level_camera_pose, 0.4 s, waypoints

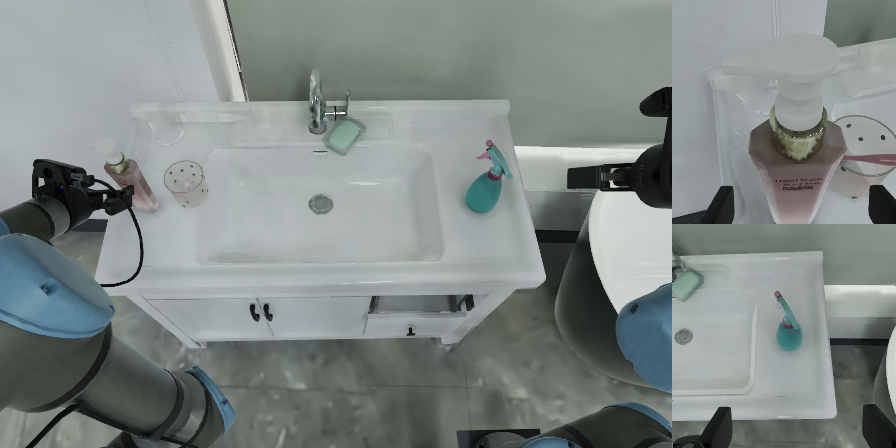R 380 541 351, -2 86 51, 100 2 2, 87. L -460 824 516, 20 62 76, 97 0 -26, 88. Camera 972, 1 89 46, 100 -1 0
R595635338498586551600502502087 L385706379520562576597500474088

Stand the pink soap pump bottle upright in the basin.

R595635338498586551600502502088 L387714389520562576597501474088
